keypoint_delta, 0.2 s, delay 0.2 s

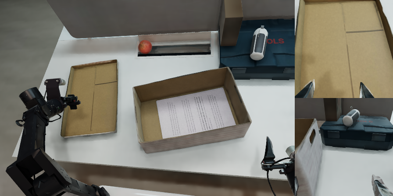R 289 723 213, -2 13 99, 100 0 2, 88. L -468 727 441, 7 70 71, 100 -3 -6, 51. Camera 879, -17 86 48, 98 19 0

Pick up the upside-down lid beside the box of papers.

L463510536488523478497521472
